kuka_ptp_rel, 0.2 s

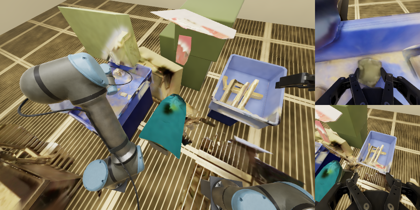R joints -73 -54 -110 -78 82 16, 376 -367 437, 49 -1 -87, -1 -100 0, 87. L joints -59 -126 -108 -13 106 -31, 612 601 16, 21 45 -87, 91 -42 0, 69. Camera 78 2 767, 47 16 -87, 17 -98 -9

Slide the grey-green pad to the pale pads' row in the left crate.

R: GRIP(87.5)
L: PTP_REL {A1 0.01, A2 -0.25, A3 -0.03, A4 0.27, A5 0.00, A6 0.01}
L: GRIP(28.3)
